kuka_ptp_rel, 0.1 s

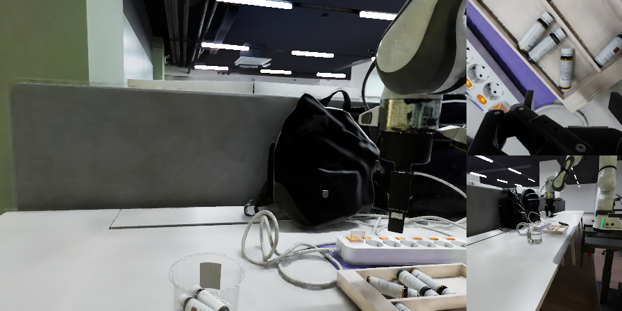R joints -15 5 14 -148 -4 154 -44, 448 -5 139, 2 -2 -100, -72 69 -3, 88. Camera 42 381 311, 97 -20 -13, -20 -98 4

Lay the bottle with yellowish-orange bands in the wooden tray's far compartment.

PTP_REL {A1 -0.24, A2 -0.05, A3 0.25, A4 -0.05, A5 0.08, A6 0.06, A7 -0.11}
